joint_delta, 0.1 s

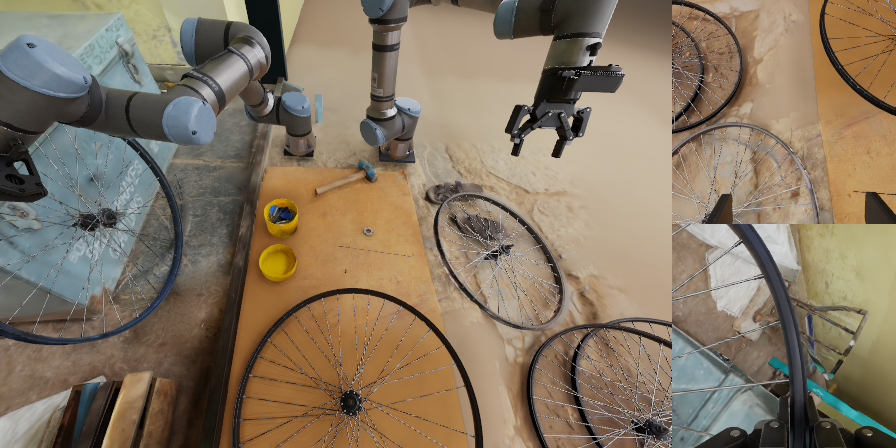R joints -97 -128 -46 -48 47 -84, 820 -635 510, 47 -74 -48, 59 -14 80, 13. L joints -50 -82 -93 -72 73 37, 534 405 447, 47 2 -88, 1 -100 -1, 88. Camera 1025 -19 831, -58 -1 -81, -6 100 3

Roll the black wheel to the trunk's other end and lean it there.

R474473556455534508487
